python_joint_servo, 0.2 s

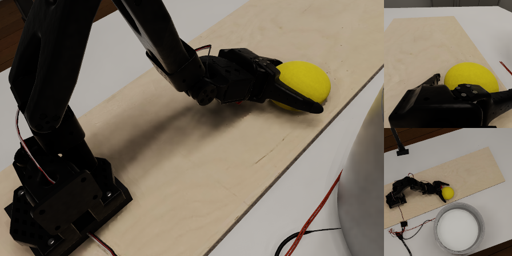R joints 101 42 31 -48 -86, 304 -63 8, 89 -17 -42, -18 -98 1, 99. Camera -3 -249 311, 39 52 -76, 71 -70 -11
arm.servo_j([1.757, 0.735, 0.542, -0.841, -1.506])
arm.gripper.move(0.099)

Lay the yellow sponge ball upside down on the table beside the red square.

arm.servo_j([1.759, 0.798, 0.517, -0.853, -1.504])
arm.gripper.move(0.098)
